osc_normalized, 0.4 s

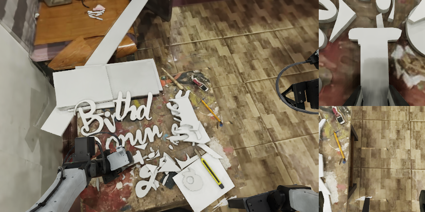R 269 -354 322, 49 1 -87, 1 -100 0, 98. L 257 183 15, 11 -58 -81, -98 -19 0, 27. Camera 96 83 803, 42 -10 -90, -23 -97 0

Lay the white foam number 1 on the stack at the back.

[0.000, 0.000, 0.000, 0.000, 0.000, 0.000, -1.00, 0.013, 0.003, 0.266, 0.003, 0.008, 0.135, 0.59]
